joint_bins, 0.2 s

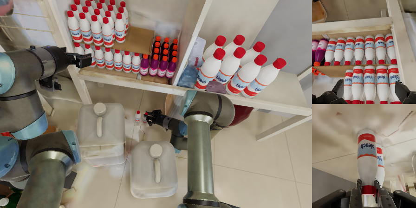R joints 100 0 97 -227 -44 -41, 505 37 122, 30 79 -54, -93 36 0, 22. L joints -61 -35 -152 -32 65 17, 376 309 713, 82 -1 -57, -1 100 -3, 88. Camera -6 -8 1201, 49 0 -87, 25 -96 14

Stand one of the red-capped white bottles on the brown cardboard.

127 120 138 128 130 126 0 128 128 128 128 128 128 255
